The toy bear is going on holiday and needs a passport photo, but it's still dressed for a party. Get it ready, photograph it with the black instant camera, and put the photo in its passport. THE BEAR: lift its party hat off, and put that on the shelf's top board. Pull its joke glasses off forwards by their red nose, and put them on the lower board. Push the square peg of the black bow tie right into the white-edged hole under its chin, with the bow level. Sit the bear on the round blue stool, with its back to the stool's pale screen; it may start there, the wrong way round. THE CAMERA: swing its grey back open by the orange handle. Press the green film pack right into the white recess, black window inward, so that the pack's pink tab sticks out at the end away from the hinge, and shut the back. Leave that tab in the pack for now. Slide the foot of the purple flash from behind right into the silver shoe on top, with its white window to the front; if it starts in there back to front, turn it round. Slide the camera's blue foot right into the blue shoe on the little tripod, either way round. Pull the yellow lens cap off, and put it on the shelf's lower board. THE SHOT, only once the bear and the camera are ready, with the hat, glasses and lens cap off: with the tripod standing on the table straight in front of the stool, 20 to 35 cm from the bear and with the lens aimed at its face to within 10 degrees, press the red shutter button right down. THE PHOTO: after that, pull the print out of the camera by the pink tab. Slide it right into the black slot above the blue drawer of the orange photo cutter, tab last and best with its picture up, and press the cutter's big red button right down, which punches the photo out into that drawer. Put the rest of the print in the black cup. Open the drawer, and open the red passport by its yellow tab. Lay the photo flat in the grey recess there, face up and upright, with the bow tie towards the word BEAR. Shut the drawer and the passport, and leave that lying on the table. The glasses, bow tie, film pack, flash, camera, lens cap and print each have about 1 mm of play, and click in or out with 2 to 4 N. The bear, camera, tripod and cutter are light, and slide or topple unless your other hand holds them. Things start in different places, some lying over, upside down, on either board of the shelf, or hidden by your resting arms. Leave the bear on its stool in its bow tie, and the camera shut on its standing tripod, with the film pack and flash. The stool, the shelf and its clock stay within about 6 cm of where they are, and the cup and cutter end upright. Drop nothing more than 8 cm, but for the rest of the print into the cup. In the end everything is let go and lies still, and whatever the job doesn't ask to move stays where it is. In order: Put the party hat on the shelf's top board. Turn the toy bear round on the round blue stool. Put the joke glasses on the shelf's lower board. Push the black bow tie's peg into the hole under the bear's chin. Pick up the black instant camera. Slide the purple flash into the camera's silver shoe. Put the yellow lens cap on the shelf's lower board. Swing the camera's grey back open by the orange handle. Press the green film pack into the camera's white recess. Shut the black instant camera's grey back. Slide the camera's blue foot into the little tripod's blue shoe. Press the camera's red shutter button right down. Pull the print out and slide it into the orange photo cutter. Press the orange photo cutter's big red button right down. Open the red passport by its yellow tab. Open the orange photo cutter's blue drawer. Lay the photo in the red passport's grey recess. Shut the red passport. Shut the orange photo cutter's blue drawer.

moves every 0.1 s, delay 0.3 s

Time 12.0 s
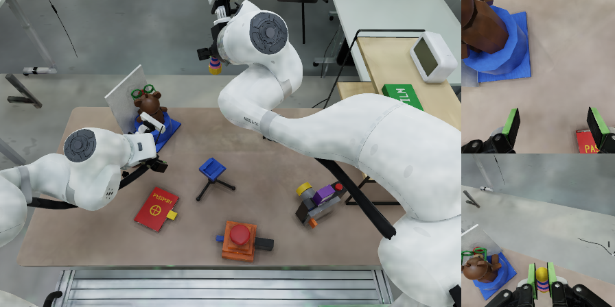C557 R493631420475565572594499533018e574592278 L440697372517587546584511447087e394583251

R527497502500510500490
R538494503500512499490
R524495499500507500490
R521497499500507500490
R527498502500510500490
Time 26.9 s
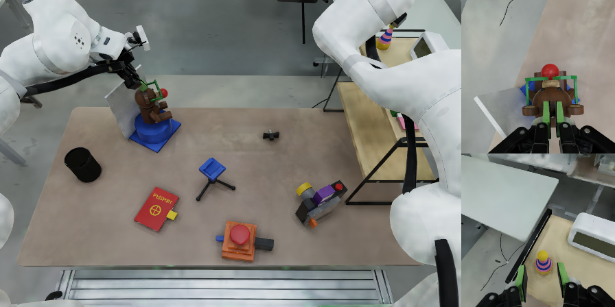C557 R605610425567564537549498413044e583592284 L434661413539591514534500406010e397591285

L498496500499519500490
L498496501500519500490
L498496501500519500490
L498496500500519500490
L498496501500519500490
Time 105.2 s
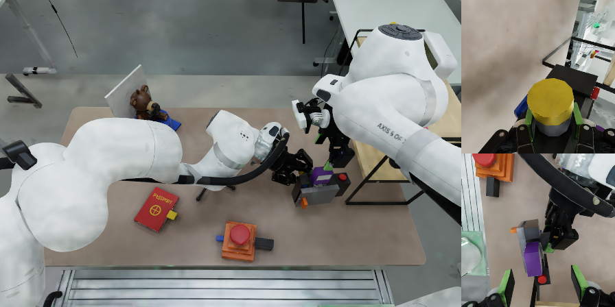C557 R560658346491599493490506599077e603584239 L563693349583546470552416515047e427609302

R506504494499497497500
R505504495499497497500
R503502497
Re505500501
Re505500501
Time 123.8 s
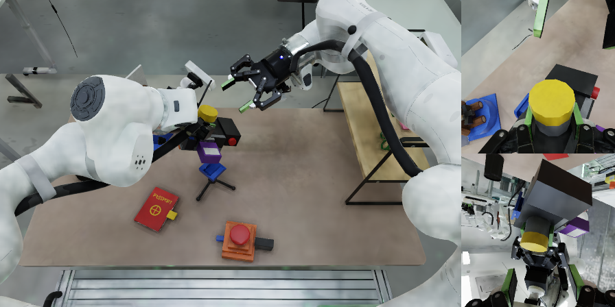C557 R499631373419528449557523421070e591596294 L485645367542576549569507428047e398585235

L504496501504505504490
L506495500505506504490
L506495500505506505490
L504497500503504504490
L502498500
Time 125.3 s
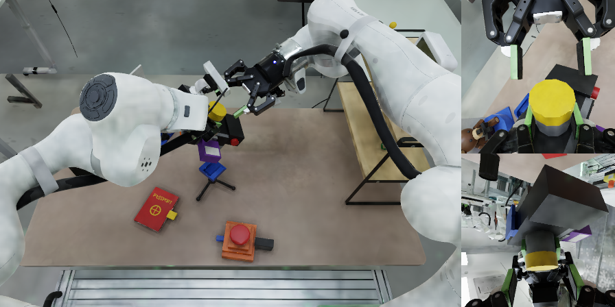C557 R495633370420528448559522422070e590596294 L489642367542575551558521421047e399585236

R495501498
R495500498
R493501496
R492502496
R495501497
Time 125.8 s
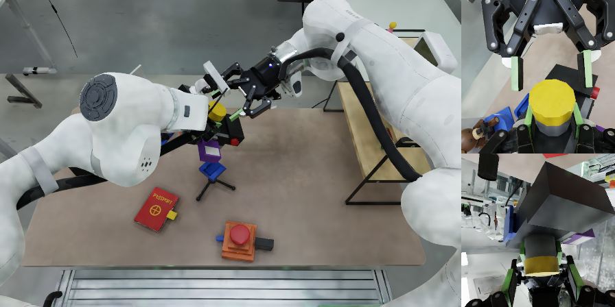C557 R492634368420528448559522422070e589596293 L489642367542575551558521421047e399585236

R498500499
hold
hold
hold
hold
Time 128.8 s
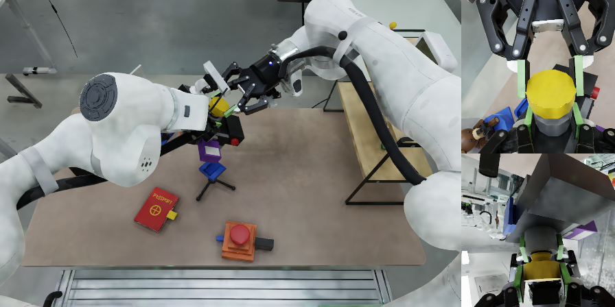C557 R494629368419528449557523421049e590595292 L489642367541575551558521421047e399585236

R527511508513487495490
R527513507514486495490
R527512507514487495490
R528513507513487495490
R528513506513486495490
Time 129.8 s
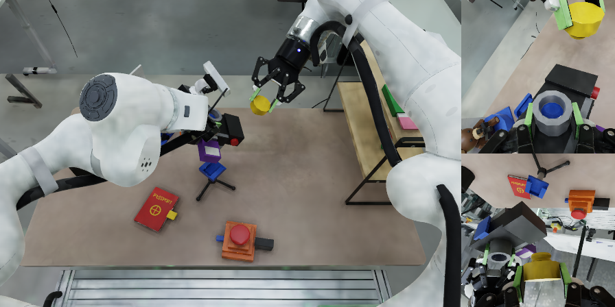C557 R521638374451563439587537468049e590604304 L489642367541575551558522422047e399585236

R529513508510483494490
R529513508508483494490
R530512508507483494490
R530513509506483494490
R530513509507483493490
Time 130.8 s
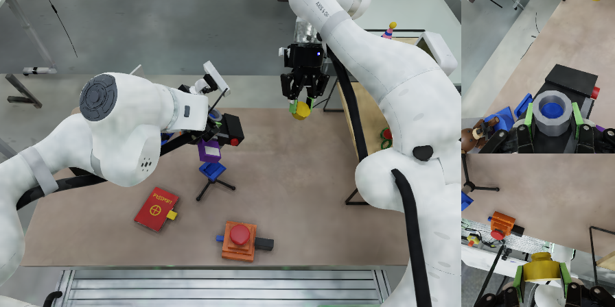C557 R551652380502583444592521534048e584615313 L489642367541575551558521422047e399585236

R531512508502483492490
R532513508501483492490
R533512508500483492490
R533512508498483491490
R532513509498483490490
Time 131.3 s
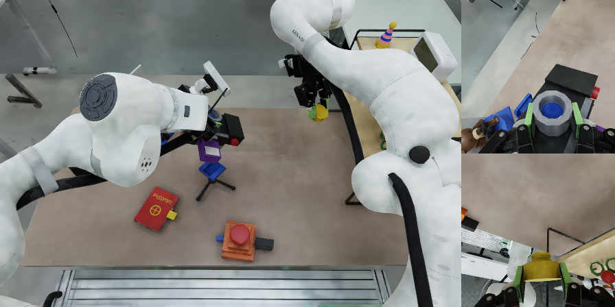C557 R567659385529582451578509562048e582613311 L489642367541575551558521422047e399585236

R532513509498483490490
R532511508498484491490
R533507505498488493490
R534507504499492495490
R534504503500496498490
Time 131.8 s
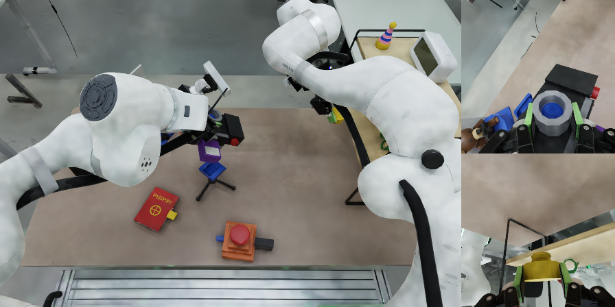C557 R584666388555573460557503582048e583609307 L489642367542575551558521421047e399585236

R530502501
R520500500
R515501500
R513501501
R515501501
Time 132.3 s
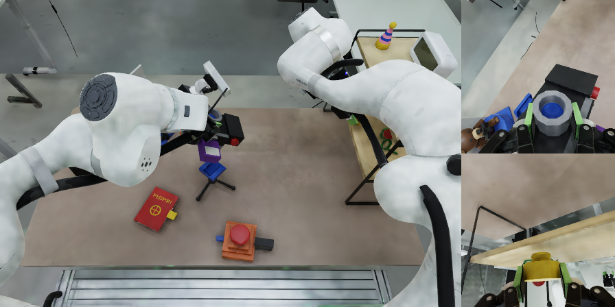C557 R599669389560571462551502586048e587604304 L489642367542575551558521421047e399585236

R514500501
R509500500
R505502500
R504504500
R503506501
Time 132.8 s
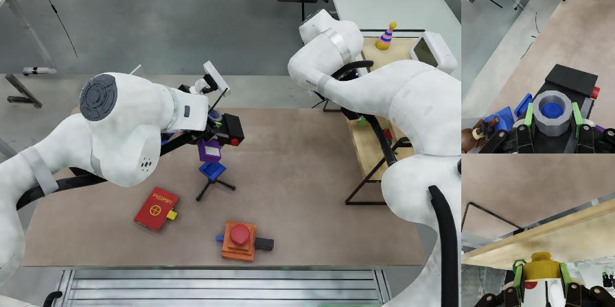C557 R605670389560570463551502586048e589603302 L489642367542575551558521421047e399585236

R503505501
R502503501
hold
hold
hold
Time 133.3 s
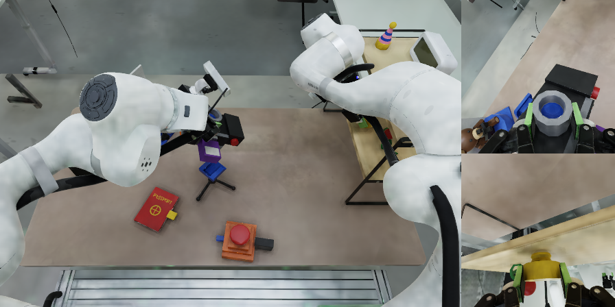C557 R606672389560570463551502586048e589602302 L489642367542575551558521421047e399585236

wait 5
R500500500500500499526
R500500500500500499526
R500500499500500500526
R500500499500500500519
R500500500500500500511
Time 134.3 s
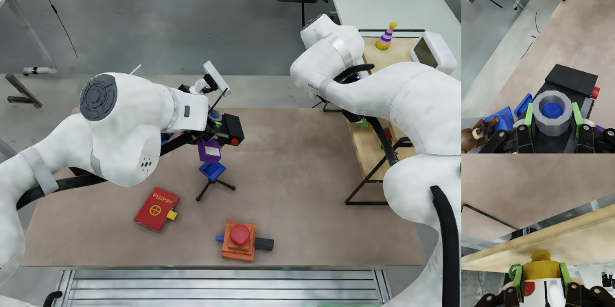C557 R606672389561570463551501586055e589602302 L489642367542575551558521421047e399585236

hold
hold
hold
hold
hold
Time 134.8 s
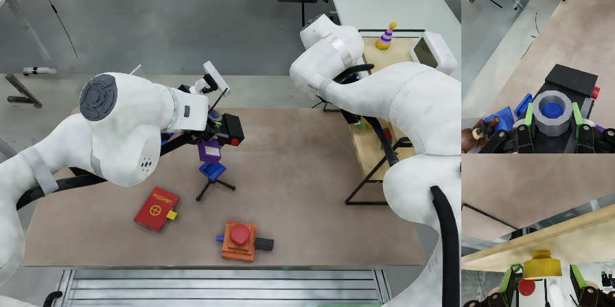C557 R606672389561570463551501586074e589603302 L489642367542575551558521421047e399585237

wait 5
L503502499494497496490
L505505497487494493490
R491490505 L507506496484493493490
R482479510 L507505496485493493490
R483481508 L505503497491496496490
R483483500502500501500 L503503498492497496490
R482483494505501503500 L504503497489495495490
R479478492506501504500 L505503496489496495490
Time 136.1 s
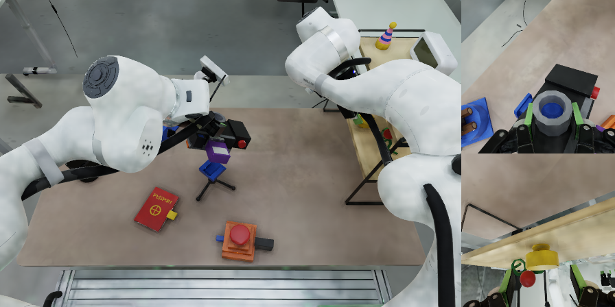C557 R600666392561570464551501586074e588603303 L492644365545580538567497426047e399584241

R478479486507501504500 L505502498491496496490
R480485484508502505500 L505503497491496495490
R476483481510501506500 L504504496490496495490
R484485486506501504500 L503502498493497497490
R484490486506501503500 L503501497493497497490
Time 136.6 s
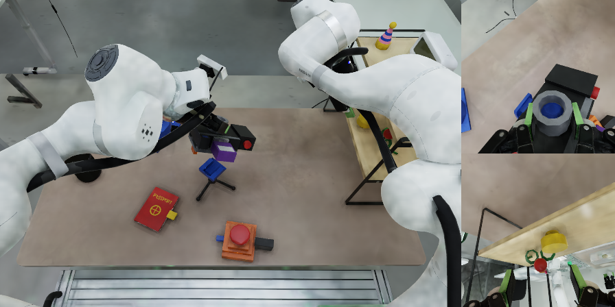C557 R590658388556578471552494585074e587599297 L494646364549582528572479434047e400584245

R480491487508503505500 L505502496490496496490
R473483480510502507500 L504504497489496495490
R484485484506501504500 L503502499493498497490
R484495487506502504500 L504501497493497497490
R478499487507503505500 L505502495491496496490
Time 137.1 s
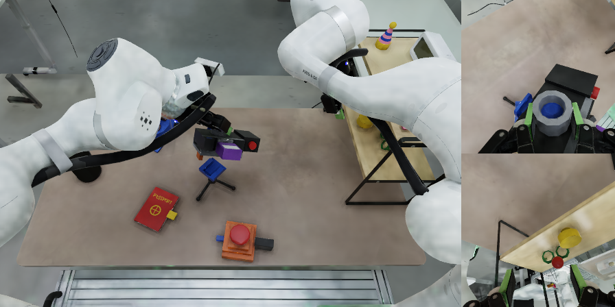C557 R579648381548586483556486582074e588591284 L496648363554582518574464444047e400584248

R471490479510503507500 L505504497489496494490
R471488475510504507500 L505504498489496494490
R472497479509504508500 L505503496489496495490
R472501480508504508500 L506502495489496495490
R471500478509505508500 L505502496489496494490
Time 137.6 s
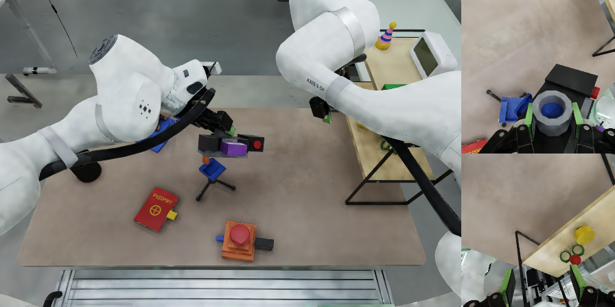C557 R566643372539592494561479576074e589586270 L498650362559580509574449456047e401584252

R472499477509505509500 L505503497489497494490
R472501478508505509500 L505503496489497495490
R484501488505503505500 L504501497493498497490
R483501487504504505500 L503501498493498497490
R477502485505506507500 L504501496491497495490
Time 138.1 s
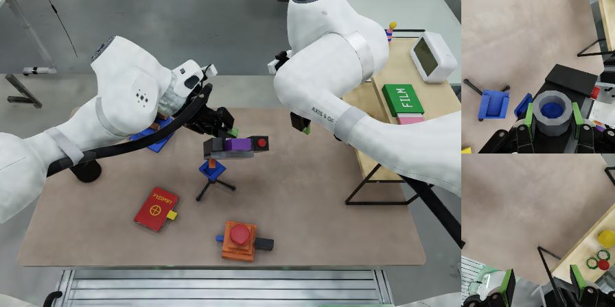C557 R551643363524597506571478567074e592583255 L500652360566575498572436473047e401584257

R469501477507506509500 L506503496489497494490
R483501484505503505500 L504502498493498497490
R484502487504504505500 L504501497493498497490
R478503486505506508500 L504500497491497495490
R469502478507507509500 L505503496489497494490
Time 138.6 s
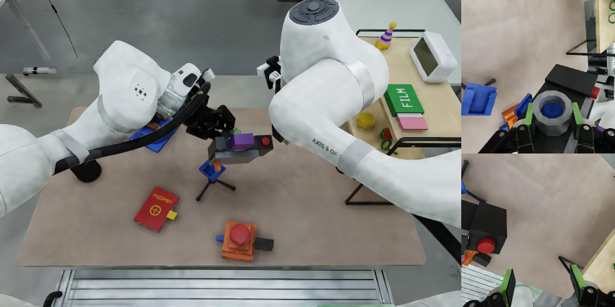C557 R539642355515598514578479560074e593583245 L502653359571569491568428485047e402584260

R484501483504504505500 L503503498493498497490
R484502487503504506500 L504501496493498497490
R477501487504507508500 L505500496491497495490
R470501478506507509500 L505503496489497493490
R471500475505508509500 L505504497489497493490
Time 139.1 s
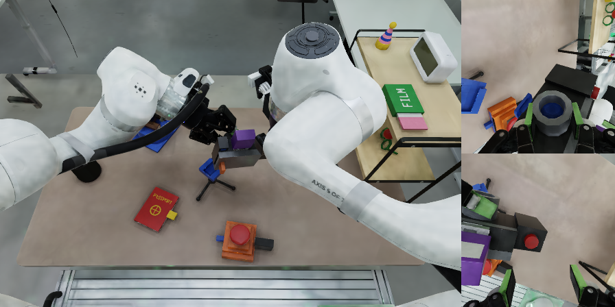C557 R529643348506598521585485550074e595584236 L504654358576563485564423500047e403585264

R473501481504508510500 L505502495489498494490
R475501484504507509500 L505502495490498495490
R484501487503504505500 L503501497493499496490
R489500489502504504500 L502500498494499496490
R488500491501504505500 L502499497494499497490
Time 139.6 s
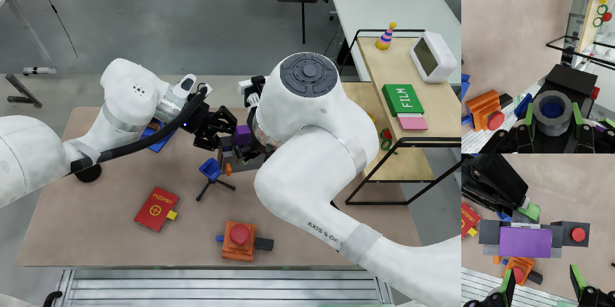C557 R513643339493595530593495537074e597585229 L507656356583551478555418518047e403585267

R486500491502503505500 L502500497495499497490
R491501491502503503500 L502500497496499498490
R493500494501503503500 L501500498496499498490
R493500495501502503500 L501500498497499498490
R495500496501502502500 L501499498497500498490
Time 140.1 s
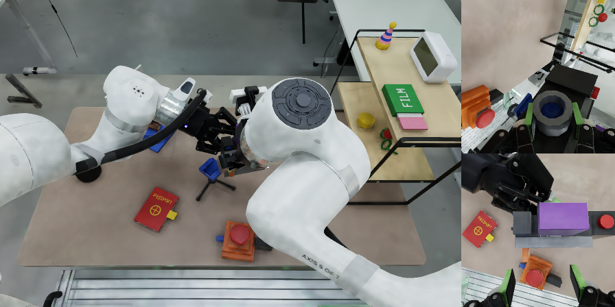C557 R507643334489593534595500531074e597586226 L508657356586545476550418526047e404586270

R496501495501502502500 L501499497497500498490
R495500495 L501499498497500498490
R495500496501501502500
R497500497 L500499498
R500501498 L500498498
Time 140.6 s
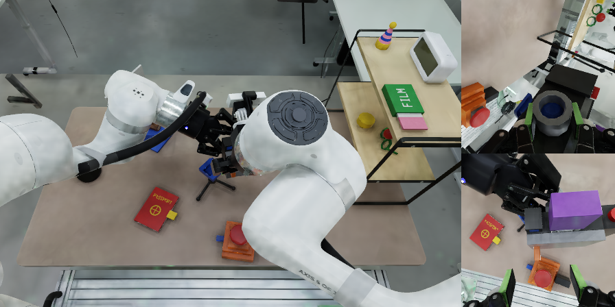C557 R503643332486592536596503528074e597587224 L509658356588542476548418531047e404586271

R502501499 L499498498
L499499499
hold
hold
hold
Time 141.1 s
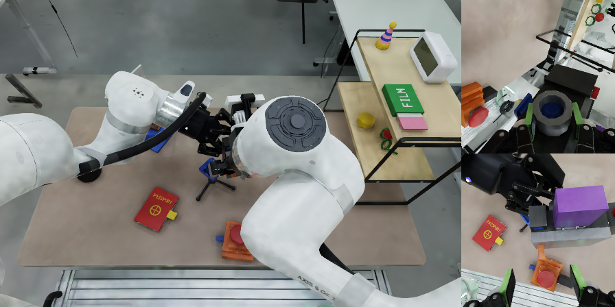C557 R502643331486592536596504527074e598587223 L509657355588541475547418531047e404586271

hold
hold
hold
R498508503500501500464
R496515506501501500464
R495514506501501500467
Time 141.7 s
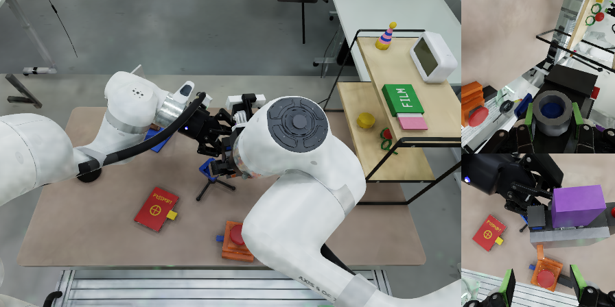C557 R503643331486592536596504527074e597587223 L509658355588541475547418531047e404586271

R496510506501501499477
R498507504500501499486
R498510505
R498507505
R499505504
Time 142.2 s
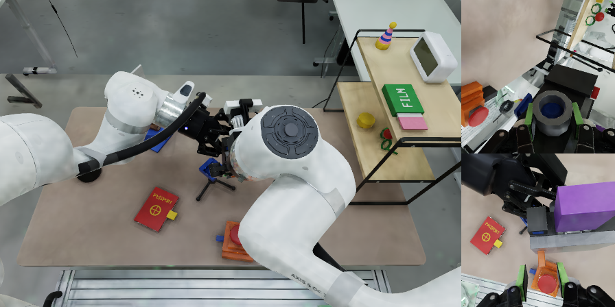C557 R501648333486592537597504526038e596587225 L509658355588541475547418531047e404586271

R498505503
R499507504
R498508505
R499506504
R499503502
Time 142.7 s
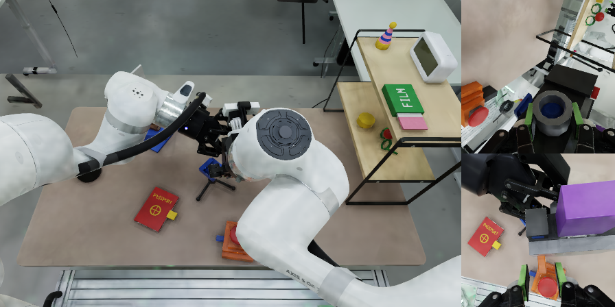C557 R501652334486592537597504526038e595586226 L509658355588541475547418531047e404586271

hold
hold
hold
R499500501501500500462
R499500501500500500462
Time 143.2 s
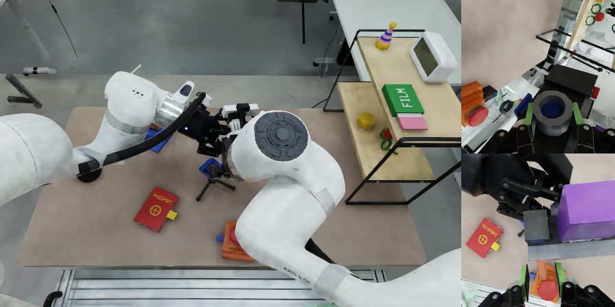C557 R501653335486592537597504526038e595586227 L509658355588541475547418531047e404586271

R500500501500500500465
R500500501500500500474
R500500500500500500484
R500500500500500500488
R500500500500500500489
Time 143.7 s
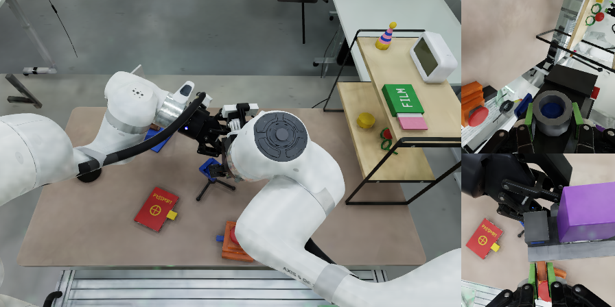C557 R501653335486592537597504526012e595586227 L509657355588541475547418531047e404586271

R500500500500500500489
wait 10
R503499495500493501490
R507498489500486503490
R511496485499482505490
R513496485499482505490
R513497487499482505490
R513498488499482505490
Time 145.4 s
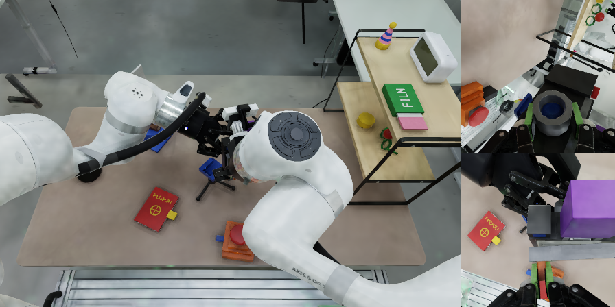C557 R503653332478591534591506541011e600587225 L509658355588541475547418531047e404586271

R515498488499482505490
R516498489499482505490
R517498490499481505490
R518498491499482505490
R518498493499482505490
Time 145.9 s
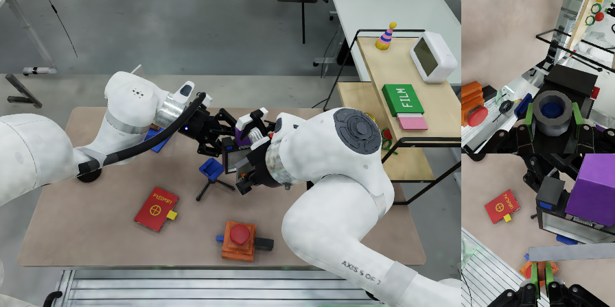C557 R509651327462589524572512569011e613589223 L509657355588541475547418531047e404586271

R518498494499482505490
R518499495499482504490
R519499496499482504490
R519499498499482505490
R519498499499482505490
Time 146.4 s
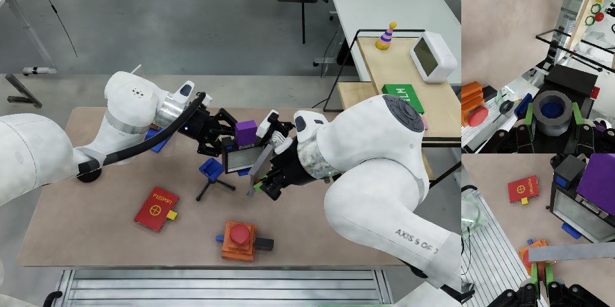C557 R518650323450586508544517588011e623591225 L509657355588541475547418531047e404586271

R518499500499482505490
R518499501499482504490
R517499503499481504490
R517499504499481504490
R517500505499482504490
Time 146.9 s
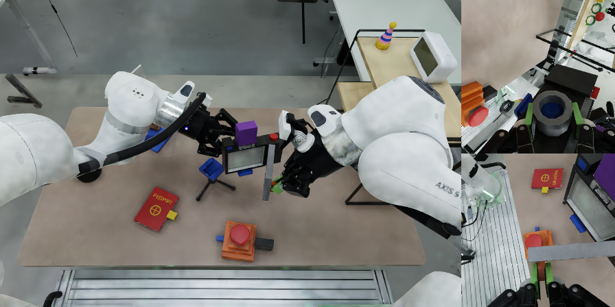C557 R527650323444582490511519597011e629591230 L509658355588541475547418531047e404586271

R516500505499483504490
R510500503499489503490
R509500504499491502490
R508500504500490502490
R510500504499489503490
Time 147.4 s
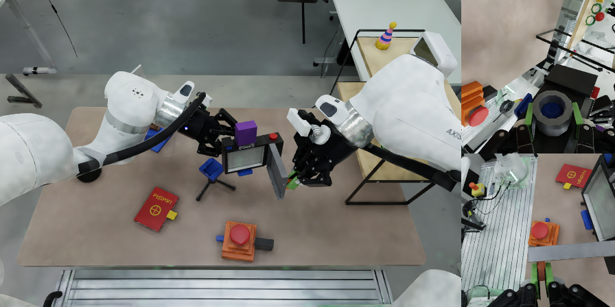C557 R535651325445579473481520596011e629589239 L509658355588541475547418531047e404586271

R505499503499494502490
R505499502500495502490
R505499502500493502490
R507500504499492502490
R506500504499492502490
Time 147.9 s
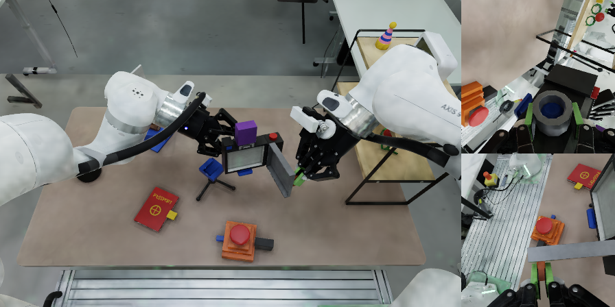C557 R538651327446577466468519593011e627588245 L509658355588541475547418531047e404586271

R505500503500494502490e499500510
R503499500500497501490
hold
R501499499
hold
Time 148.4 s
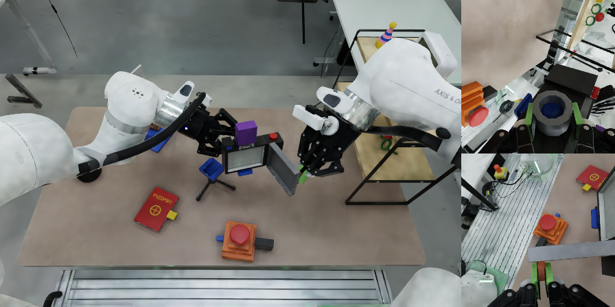C557 R540652329449576460458519589011e625587249 L509658355588541475547418531047e404586271

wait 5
R500499500500500500540
R500499500500500500540
R500499500500500500540
R499501500500500500540
R499501500500500500540
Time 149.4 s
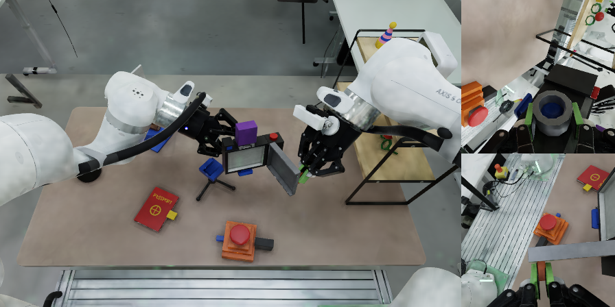C557 R541651329449576460458519589021e625587249 L509658355588541475547418531047e404586271

R499501500500500500540
R499500501500500500539
R499500501500500500530
R499500501500500500521
R500500500500500500513
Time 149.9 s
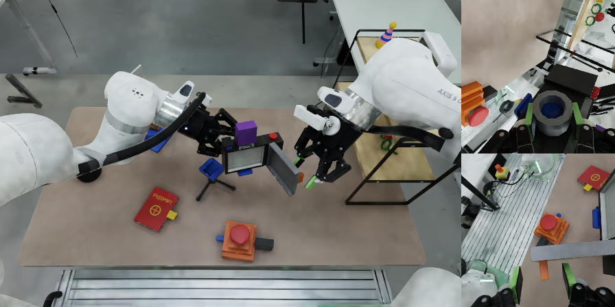C557 R541651328449576460458519589065e626587249 L509658355588541475547418531047e404586271

hold
hold
hold
hold
hold
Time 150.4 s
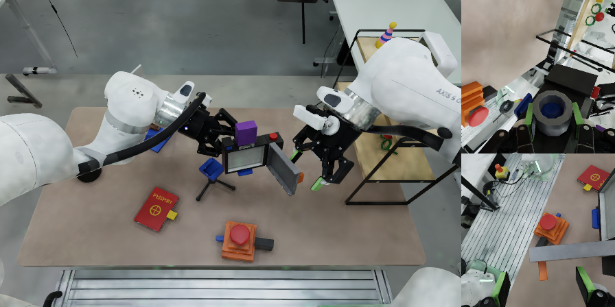C557 R541651329449576460458519589086e625587249 L509658355588541475547418531047e404586271

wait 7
R507488506
R515477513
R514480511
R513483510500504499500
R513483510501508498500
R520472513502514498500
R521470509501517498500
R518475508501518498500
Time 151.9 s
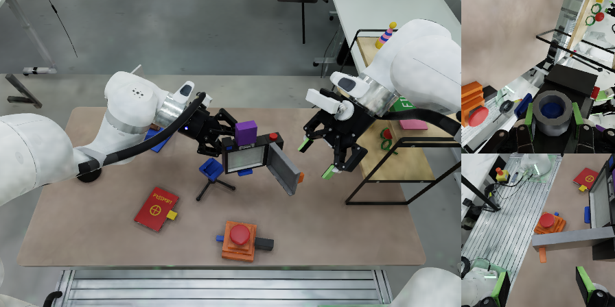C557 R547642334446576463463518591086e626588248 L509658355588541475547418531047e404586271

R518478510502518497500
R518480510502518497500
R518481510502519497500
R518485510502519498500
R518488510502519497500
